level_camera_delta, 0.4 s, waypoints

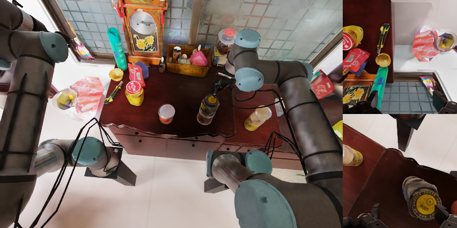R 254 703 478, 0 100 0, -91 0 -42, 87. L -447 530 588, 4 87 48, -100 0 8, 87. Camera 957, 2 89 46, 100 -2 0

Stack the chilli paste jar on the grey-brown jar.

R460498484500491500501 L500500500500500500501
